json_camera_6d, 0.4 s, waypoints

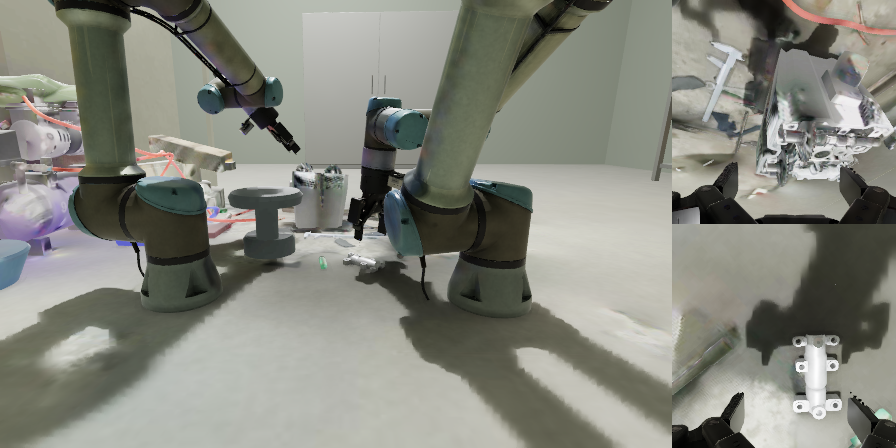R 84 31 922, -8 95 31, -70 17 -70, 88. L -133 -235 1205, 61 69 40, -33 -23 91, 88. Camera 319, 0 -97 -24
{"right": {"position": [0.084, 0.031, 0.922], "rotation": [0.712, 0.272, -0.648, -0.698, 0.168, -0.697], "gripper": 0.088}, "left": {"position": [-0.133, -0.235, 1.205], "rotation": [-0.721, 0.687, -0.086, -0.332, -0.233, 0.914], "gripper": 0.088}}

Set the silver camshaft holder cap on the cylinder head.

{"right": {"position": [0.078, 0.056, 0.899], "rotation": [0.756, 0.237, -0.611, -0.652, 0.179, -0.737], "gripper": 0.088}, "left": {"position": [-0.133, -0.235, 1.205], "rotation": [-0.721, 0.687, -0.086, -0.332, -0.234, 0.914], "gripper": 0.088}}
